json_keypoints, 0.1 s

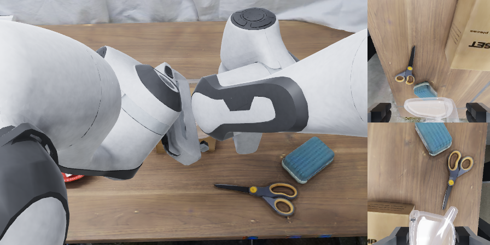R 476 -82 201, 0 0 -100, -100 -8 0, 43. L 469 -9 200, 5 -64 -77, 100 8 0, 77. Camera 11 43 874, 57 -2 -82, -4 -100 0
{"right": {"points": [476.7, -82.2, 320.5, 508.0, -79.8, 200.4, 444.8, -85.0, 200.6]}, "left": {"points": [462.9, 67.8, 291.8, 517.5, -5.1, 199.9, 420.8, -12.9, 199.9]}}

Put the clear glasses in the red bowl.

{"right": {"points": [476.6, -82.3, 320.5, 504.7, -80.1, 200.5, 448.1, -84.7, 200.6]}, "left": {"points": [462.2, 67.2, 291.9, 513.7, -6.0, 199.9, 422.7, -13.3, 200.0]}}
